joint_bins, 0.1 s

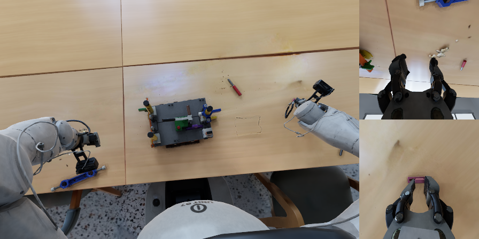R joints 14 -30 -59 -77 68 30 -15, 447 -590 33, 42 -46 -78, -74 -67 0, 23. L joints -45 -76 108 -105 98 12 18, 338 400 125, 0 0 -100, -20 98 0, 56. Camera 238 32 909, 20 -2 -98, -9 -100 0

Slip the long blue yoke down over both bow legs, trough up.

128 128 128 128 128 128 128 0 126 132 131 125 119 123 128 118
